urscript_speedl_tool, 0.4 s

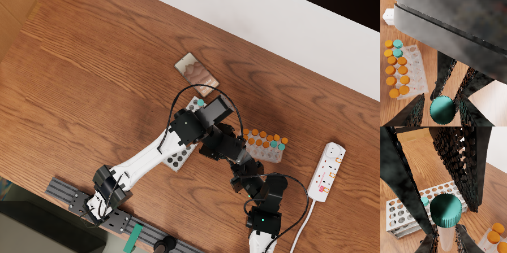R 120 1238 134, -52 38 77, 83 2 56, 14. L 119 1200 142, 59 73 -34, -47 -2 -88, 32. Camera 1470, 0 98 18, 100 0 0

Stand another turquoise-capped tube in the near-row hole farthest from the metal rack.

speedl(in_tool([-0.012, 0.019, -0.022, -0.03, -0.01, 0.02]), a=5) # right
rq_move(229) # right
speedl(in_tool([-0.016, 0.002, -0.041, 0.05, 0.00, -0.06]), a=5) # left
rq_move(164) # left
